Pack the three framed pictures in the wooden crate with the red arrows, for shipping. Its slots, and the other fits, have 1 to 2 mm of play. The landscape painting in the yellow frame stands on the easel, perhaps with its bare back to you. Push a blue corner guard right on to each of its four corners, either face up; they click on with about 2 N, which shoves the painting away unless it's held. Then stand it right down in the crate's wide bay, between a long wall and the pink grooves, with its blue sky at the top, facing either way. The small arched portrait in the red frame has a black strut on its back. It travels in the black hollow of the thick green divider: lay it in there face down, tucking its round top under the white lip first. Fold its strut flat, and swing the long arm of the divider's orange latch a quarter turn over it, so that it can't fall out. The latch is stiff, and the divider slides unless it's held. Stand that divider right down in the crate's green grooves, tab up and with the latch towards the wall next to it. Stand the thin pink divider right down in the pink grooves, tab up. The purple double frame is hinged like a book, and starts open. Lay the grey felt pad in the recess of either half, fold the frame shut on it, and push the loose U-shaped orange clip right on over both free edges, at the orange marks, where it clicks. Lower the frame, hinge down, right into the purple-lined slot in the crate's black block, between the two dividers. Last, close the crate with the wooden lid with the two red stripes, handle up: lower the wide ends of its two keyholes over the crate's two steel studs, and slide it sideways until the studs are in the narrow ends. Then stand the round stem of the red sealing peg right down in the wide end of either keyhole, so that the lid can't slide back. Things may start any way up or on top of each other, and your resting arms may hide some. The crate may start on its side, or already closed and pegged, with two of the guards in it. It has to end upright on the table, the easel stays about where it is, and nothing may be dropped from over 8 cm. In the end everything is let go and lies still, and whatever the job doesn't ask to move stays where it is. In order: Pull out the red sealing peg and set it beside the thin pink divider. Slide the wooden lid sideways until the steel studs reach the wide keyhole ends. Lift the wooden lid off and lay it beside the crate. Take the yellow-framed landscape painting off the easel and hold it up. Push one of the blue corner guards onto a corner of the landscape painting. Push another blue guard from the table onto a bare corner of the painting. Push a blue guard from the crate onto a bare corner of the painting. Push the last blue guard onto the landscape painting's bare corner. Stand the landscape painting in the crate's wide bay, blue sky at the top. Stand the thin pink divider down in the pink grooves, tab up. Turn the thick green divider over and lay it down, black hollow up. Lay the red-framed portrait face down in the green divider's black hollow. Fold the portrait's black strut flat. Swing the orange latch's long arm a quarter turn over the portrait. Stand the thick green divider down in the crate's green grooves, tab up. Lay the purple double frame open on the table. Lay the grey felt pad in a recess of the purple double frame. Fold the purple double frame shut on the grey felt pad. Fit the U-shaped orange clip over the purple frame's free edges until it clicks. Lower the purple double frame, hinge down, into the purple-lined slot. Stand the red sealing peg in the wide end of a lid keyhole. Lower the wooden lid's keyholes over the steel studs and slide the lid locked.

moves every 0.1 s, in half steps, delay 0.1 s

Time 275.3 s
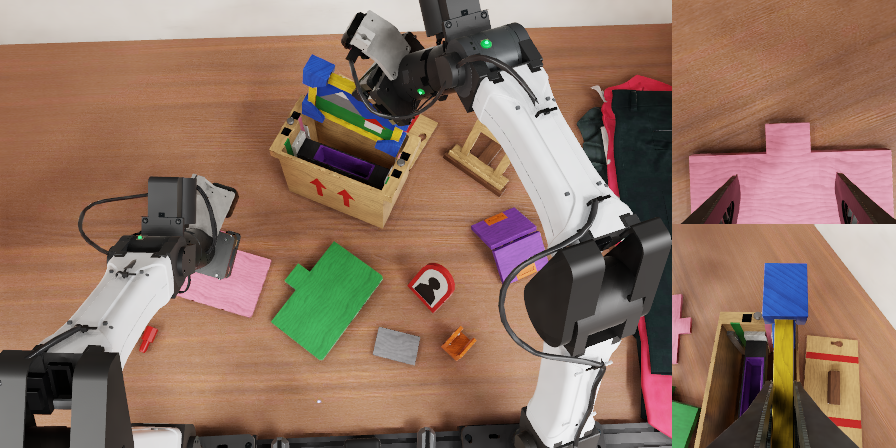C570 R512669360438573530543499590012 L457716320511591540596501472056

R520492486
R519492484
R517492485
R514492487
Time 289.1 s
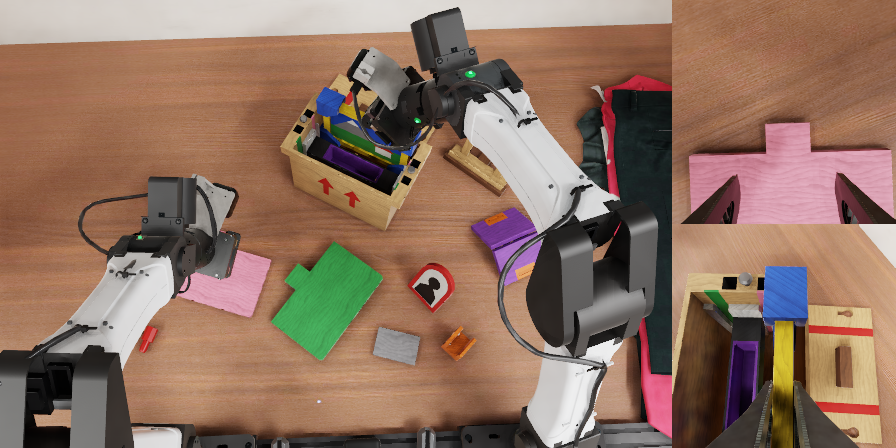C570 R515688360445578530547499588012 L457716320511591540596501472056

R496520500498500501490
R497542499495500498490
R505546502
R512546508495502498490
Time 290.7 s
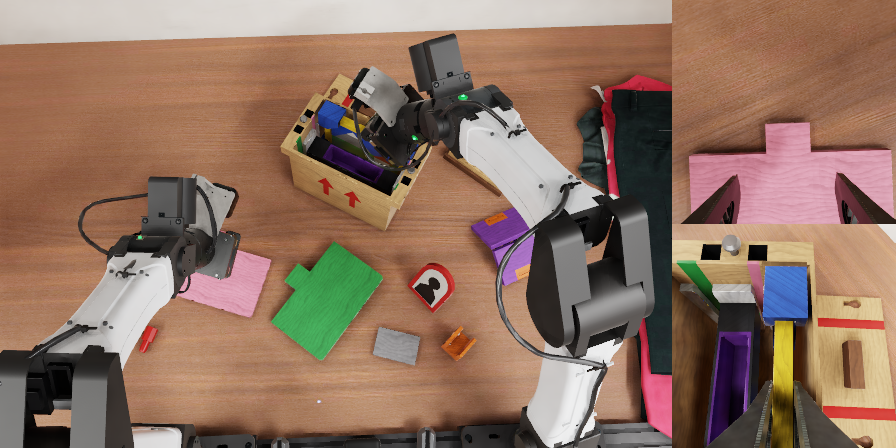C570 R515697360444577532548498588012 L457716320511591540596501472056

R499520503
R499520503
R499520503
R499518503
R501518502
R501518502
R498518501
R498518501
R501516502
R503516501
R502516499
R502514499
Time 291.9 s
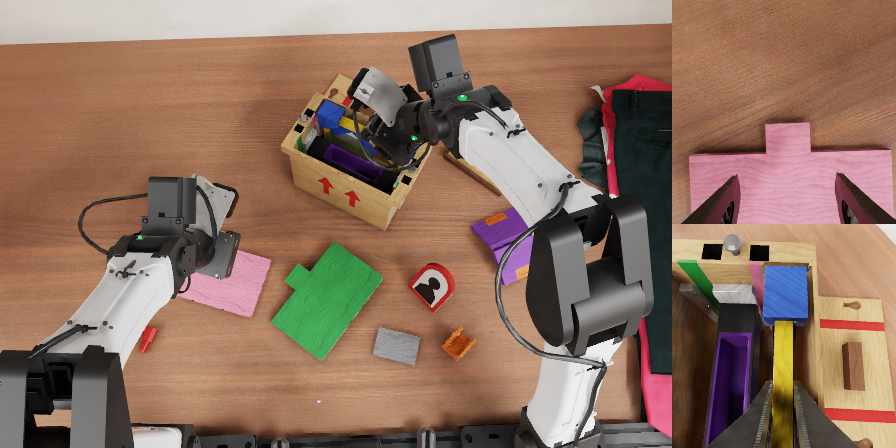C570 R515697360444576532548498588012 L457716320511591540596501472056

R502512499
R502512499
R502510499
R502510499
R502510499
R504510498
R504510498
R504510498
R502510499
R502510499
R502510499
R504510498497502499514 L503510507
R504510498497502499509 L505520515502500499500
R502510499497502499506 L507532521
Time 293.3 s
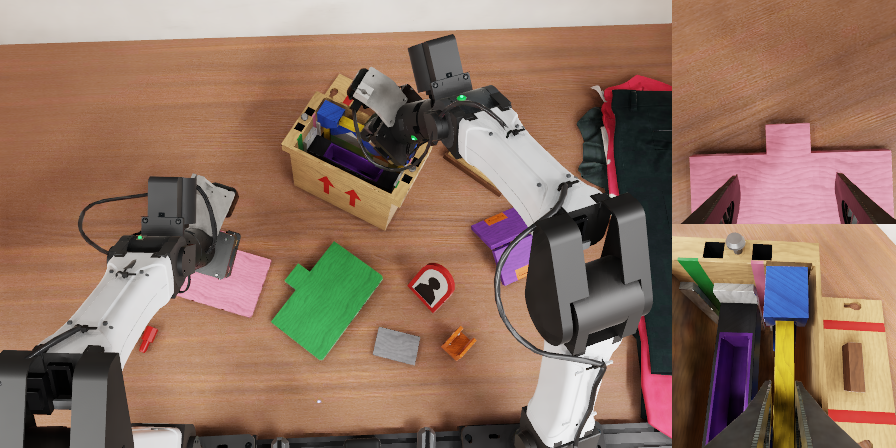C570 R515698360444576533548497588022 L457716321511590542596502472056

R502508495 L509542514
R502506495 L508542507
R502506495 L506532504
R500506496 L506528504
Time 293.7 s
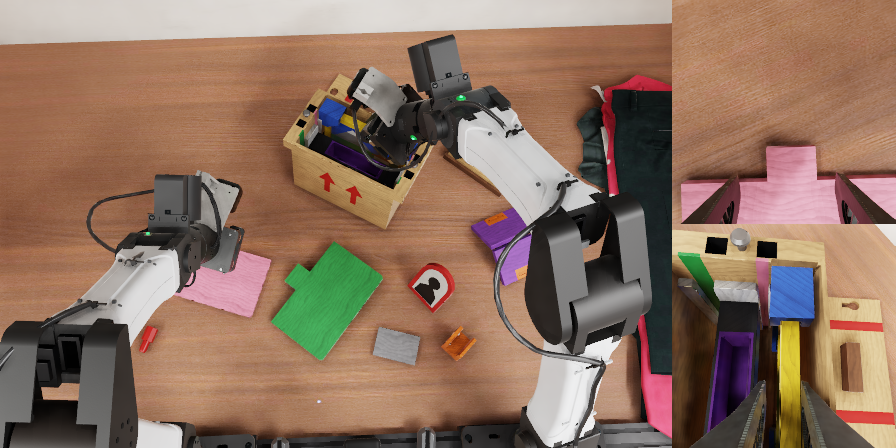C570 R515698360444576533548497588020 L457720324511590542596502471056

R500506496 L506526504
R500506496 L504530505
R502506495 L503528503
R502506495 L503526501
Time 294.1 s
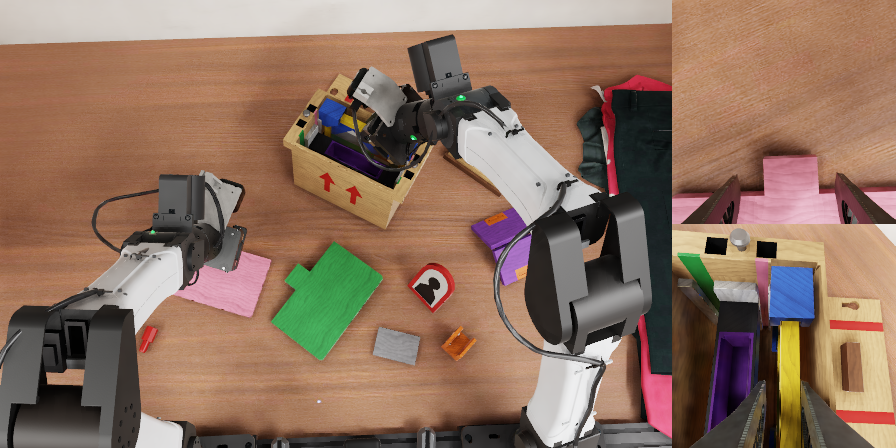C570 R515698360444576533548498588020 L458722325512590542596502471056

R502506495 L503524501
R500506496 L504520500
R500506496 L504518498
R502506495 L503516497
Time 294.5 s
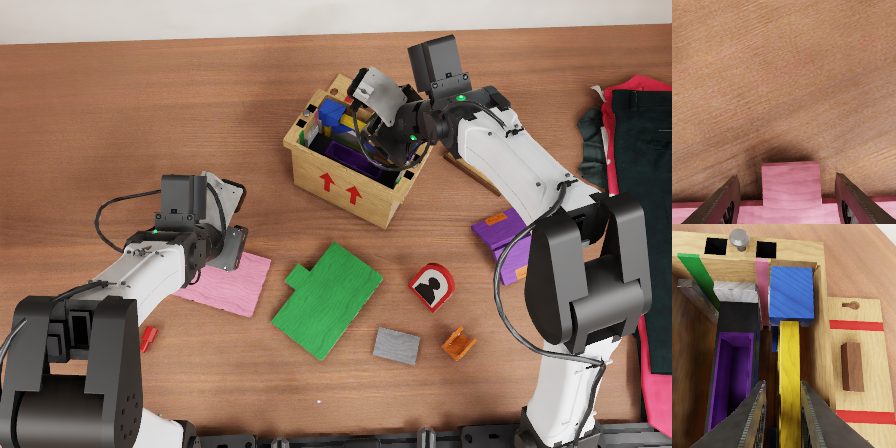C570 R515698360444576533548498588020 L458724325512590542595501470056

R503506497 L501514497
R503506497 L501514497
R500506496 L501514497
R500506496 L501512497
R500506496 L500506500
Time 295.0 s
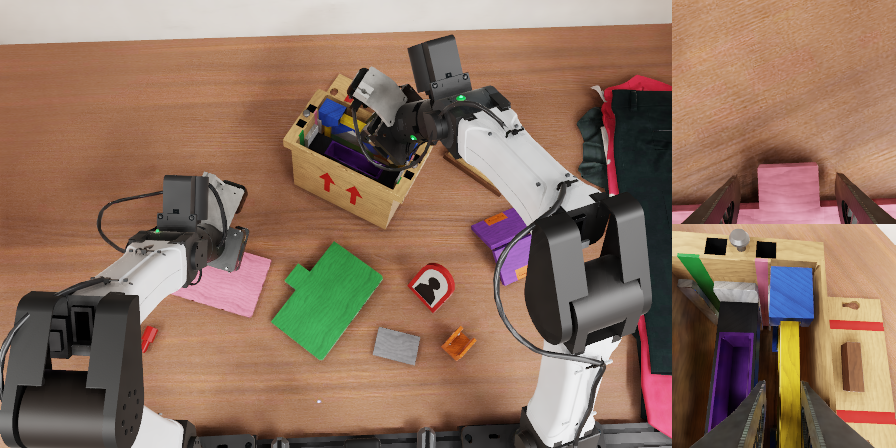C570 R515698360444576533548498588020 L459725325512591541596501471056

R503506497
R503506497
R503506497
R500506496
R500506496
R502478504505500502500
R506450513511500504500
R506436508511498504500 L500500500502500499460
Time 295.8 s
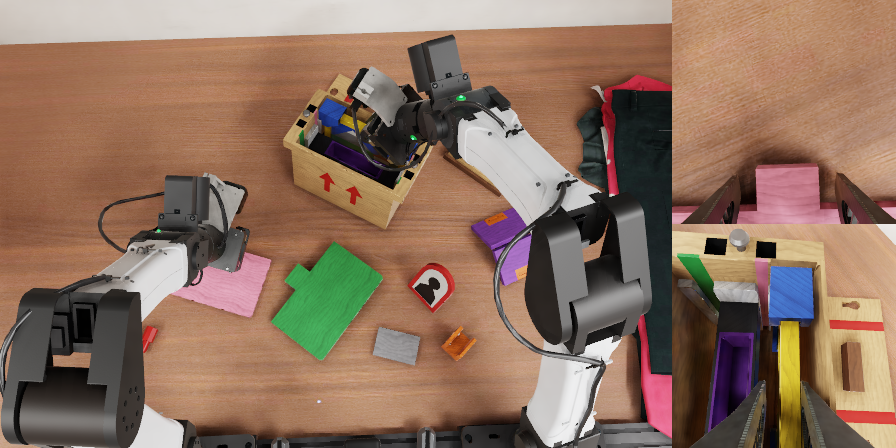C570 R515698360444576533548498588020 L459725325512591541596500471056

R508420503512496503500 L500500500502500499460
R512396501513496505500 L501502497500500500466
R520374504518498505500 L500502496497500499466
R498370496509498509500 L502482510505500497466
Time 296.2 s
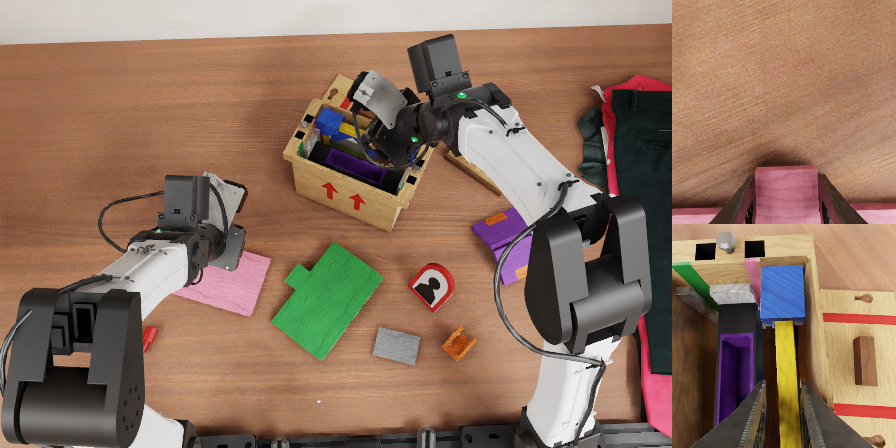C570 R515698357444579527547503588020 L459725326512590541596501471035

R473366488500496515500 L505462526512502497490
R449360484494496525500 L505450524512500497490
R434364482489496534500 L504436522512500497490
R423380476484496536500 L513408527520502495490
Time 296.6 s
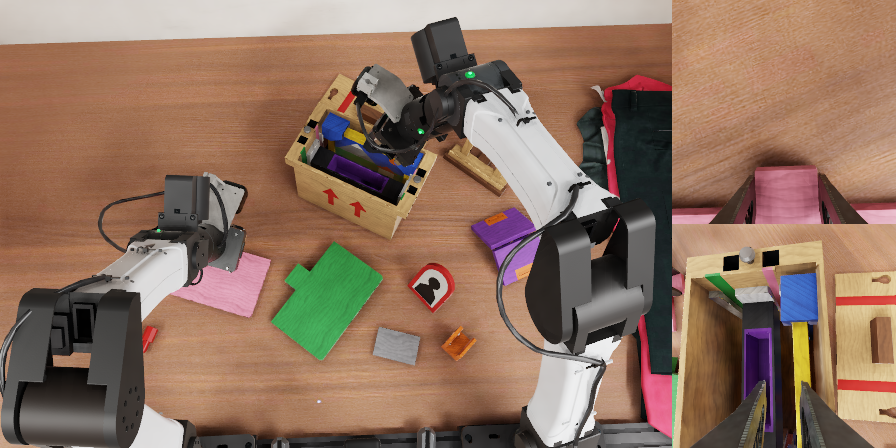C570 R516691352445582516549516586020 L459725325512591540596500471035

R424394469477496537500 L520384533529504491490
R424396469475496536500 L536384525538508487490
R426392468476498538500 L547394516542510481490
R427390470478498539500 L556402507543512478490
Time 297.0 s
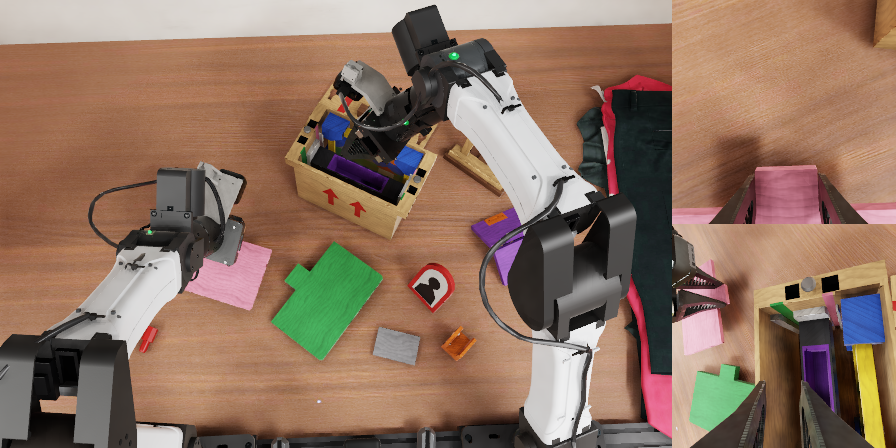C570 R507686345437578498547540579020 L461712327515585551595502470035

R427390466476498540500 L556416496538512478490
R443400478488498532500 L540440497527510481490
R437402474487498535500 L541436499528510480490
R429400465482496537500 L547428501533512480490
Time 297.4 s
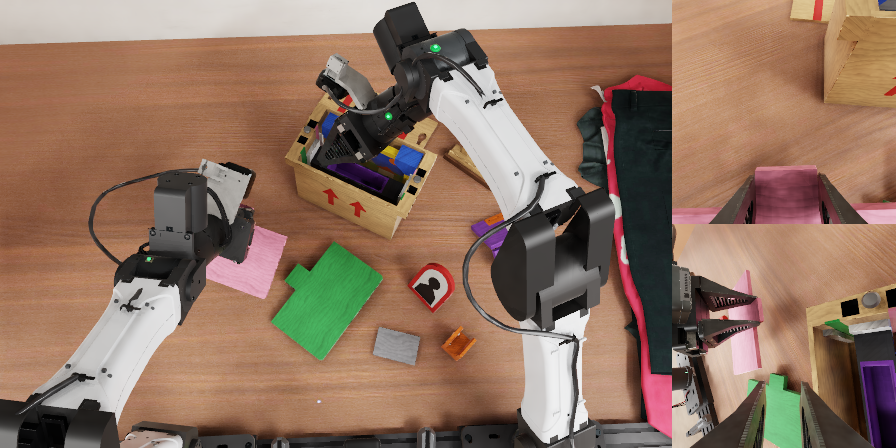C570 R498681339429568484543560567020 L468700329525570566594500465035

R441406472488496532500 L539438498526510484490
R451432481494498525500 L538432500528510485490
R466450494501502517500 L536436501528508485490
R472458497505502515500 L534440497526508486490
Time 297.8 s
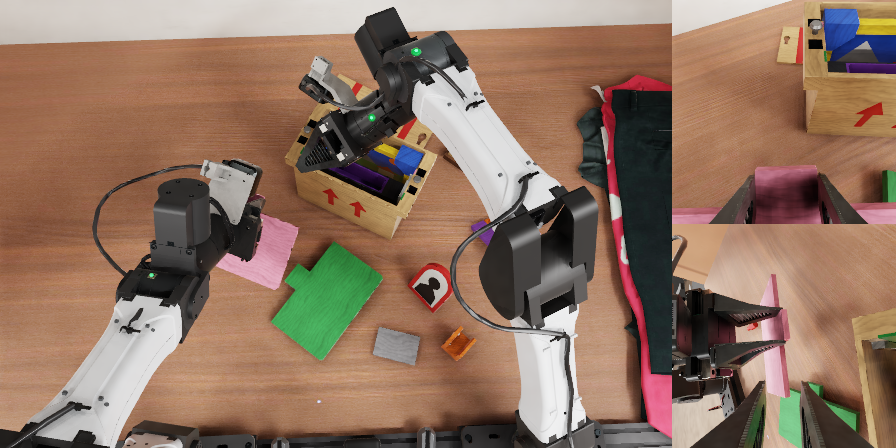C570 R492679336424561478539570559020 L474692330531559574592499462035

R481458493506500513500 L532446498525508486490
R484450494509498514500 L531454496521508488490
R486442498511498515500 L530460497518508487490
R486440498513496514500 L527464496516506488490
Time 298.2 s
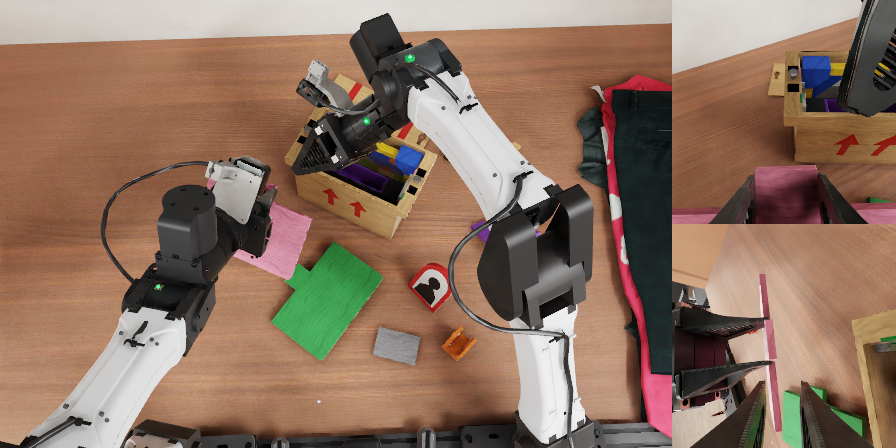C570 R491681336424561477541572556020 L478686331537548580591499459035

R486440498513496514500 L521466497515506491490
R486440498516496515500 L518468496512506492490
R488442499515496513500 L515468495512506492490
R493446499514496511500 L515466495512506492490
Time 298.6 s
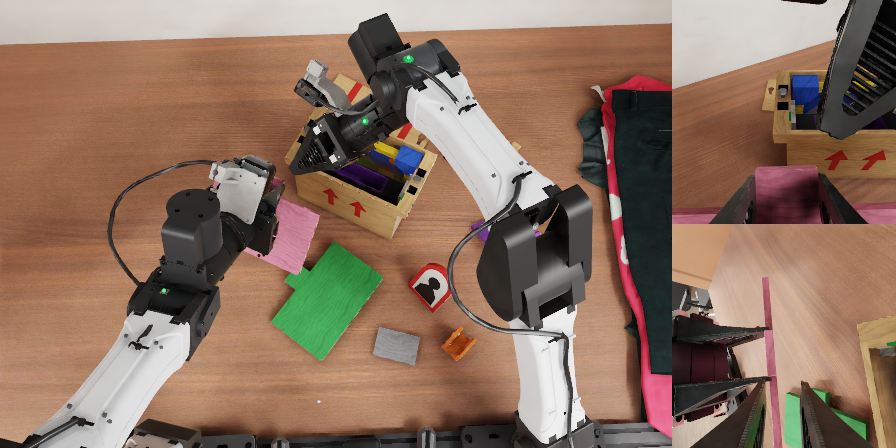C570 R490681335423559477539573556020 L481683332539541582590499457035

R496448500513498509500 L517466494513506494490
R500456500511498506500 L515470493513506494490
R500468500509498505500 L510474493511504495490
R502484499 L504480494506504495490
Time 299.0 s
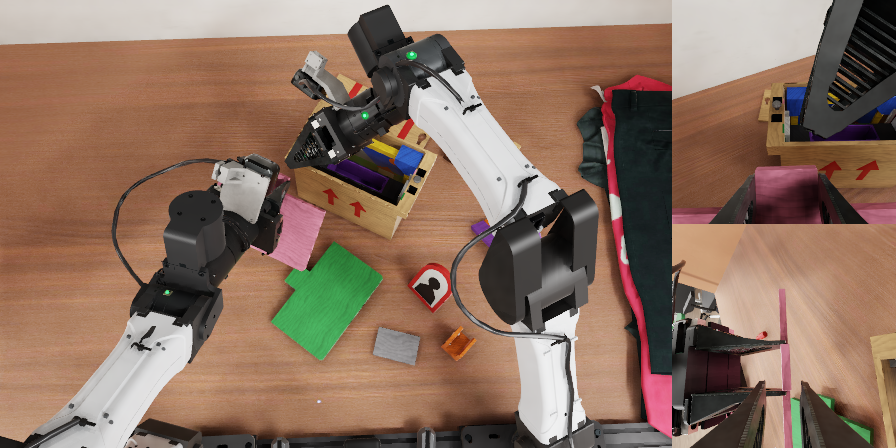C570 R489674336421557479536571560020 L483681332541537583590499456036

L504480494505504496490
R502508499 L505478496505504497490
R502508499 L505478496507502497490
R502508499 L503482497505502497490
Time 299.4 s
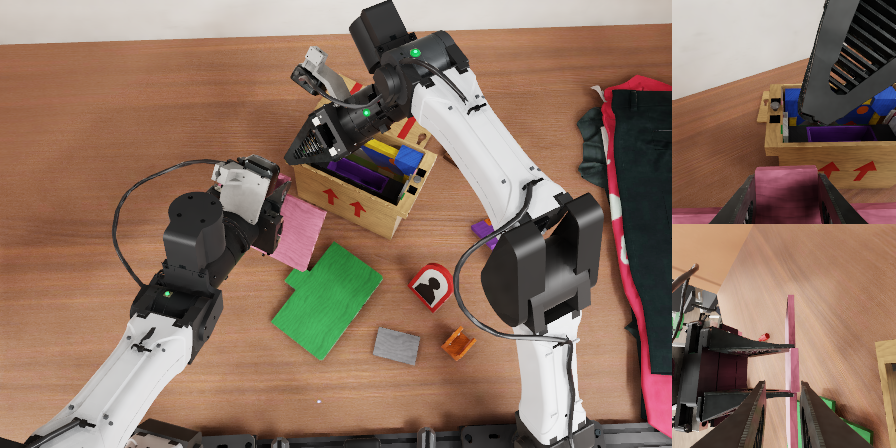C570 R489673336420557479535571561020 L483680332542537583590498456036

R502508499 L503488497
R502508499 L501496497
R502508499
R502508499
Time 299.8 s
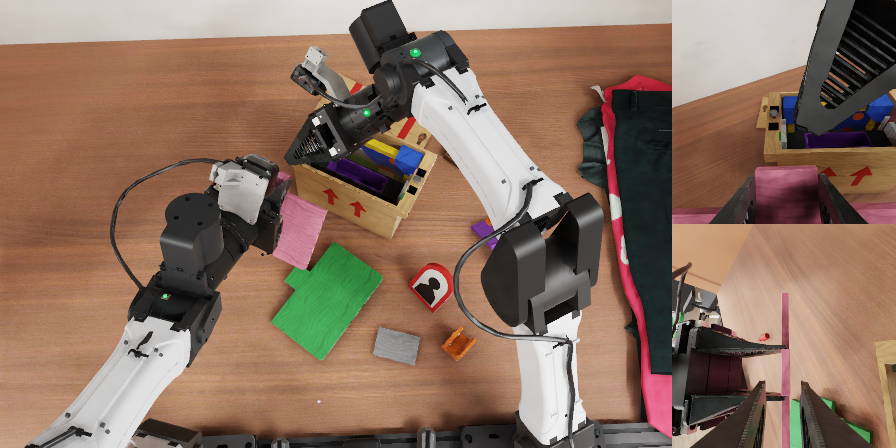C570 R489673336420557479535571561020 L484678331543534583589498455036

R502508499
R502508499
R500506500
R500506500
R499504498
R490514493496500500500
R482522491
R481520491496500502500
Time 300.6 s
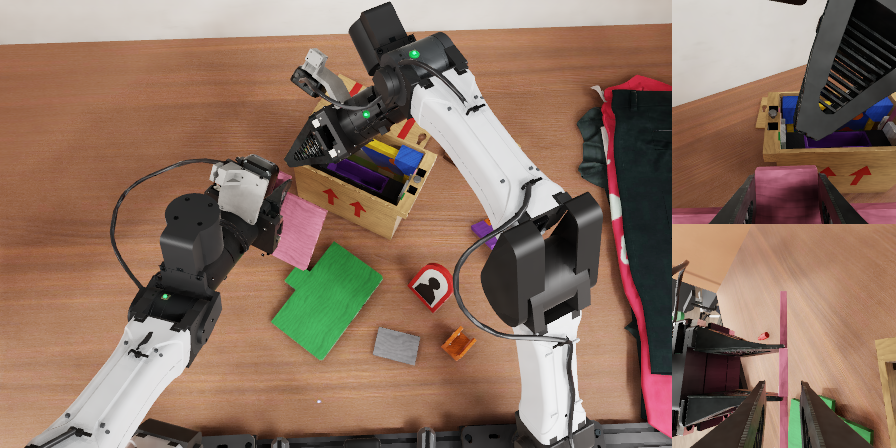C570 R488675335421557479535571561020 L484678331543534583589498455036

R479514492
R482508495
R482504495
R484504494
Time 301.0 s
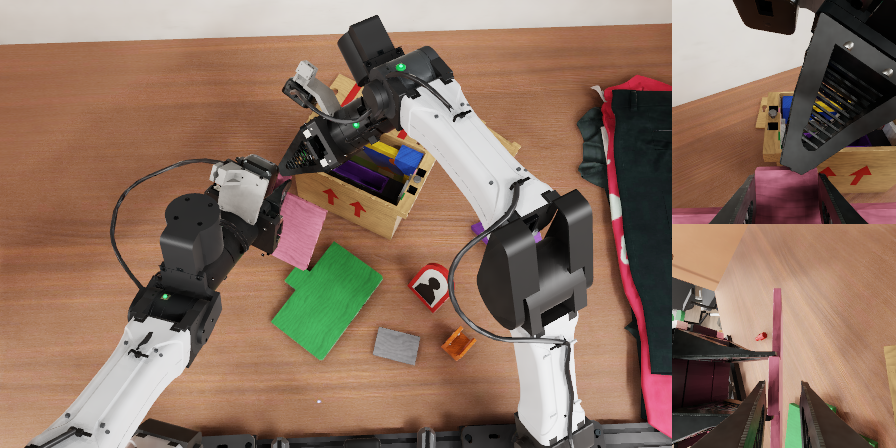C570 R485679334421557478534572561020 L484678331543534583589498455036

R485502496
R486500498
R486498498
R488498499
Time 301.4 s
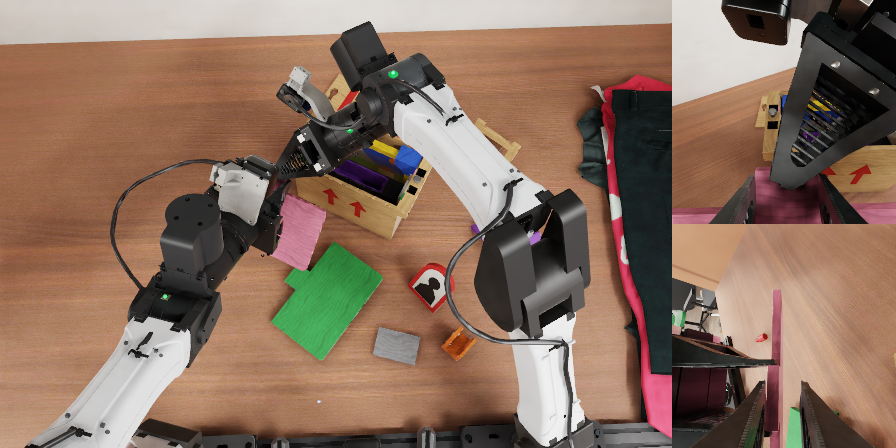C570 R483680333420556477534572560020 L484679331543535583589498455036

R493498499
R496496500
R496496500
R496496500
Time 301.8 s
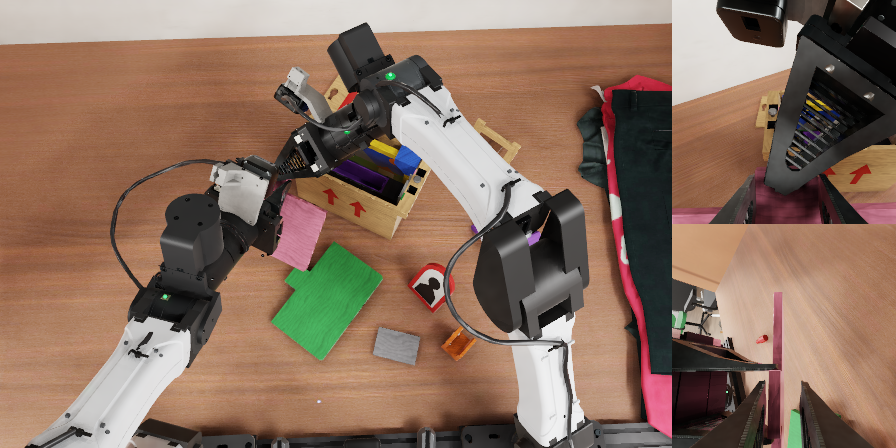C570 R483680333420556477534572560020 L484679331543535583589498455036

R496496500
R497496499
R498496501
hold
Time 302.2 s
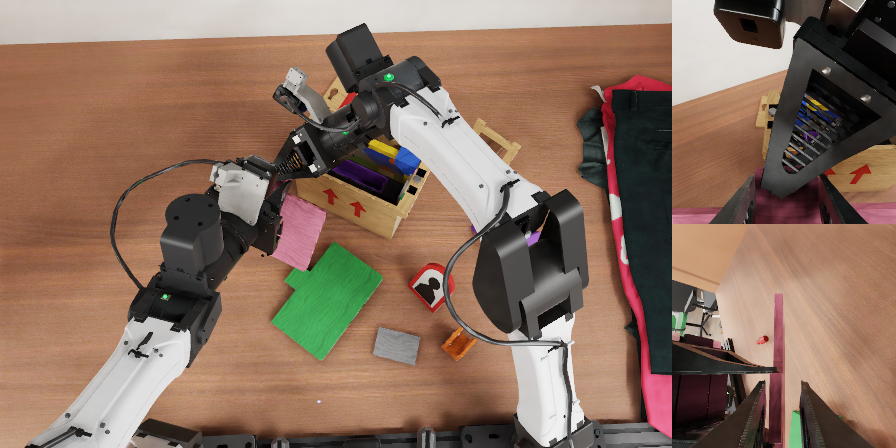C570 R482681333420556477534573559020 L484679331543535583589498455036

R500496500
R500496500
hold
hold
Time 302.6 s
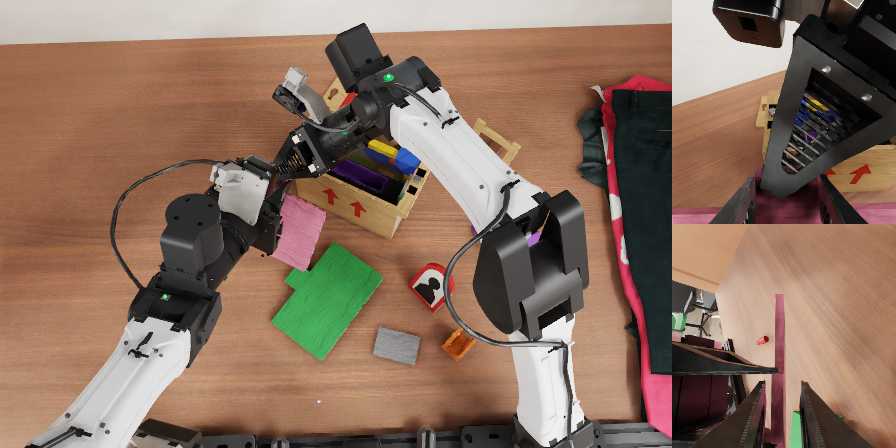C570 R482680333420556478534573560020 L484679331543535583589498455036

hold
hold
hold
R500502500499500498481
R500500500500500500481
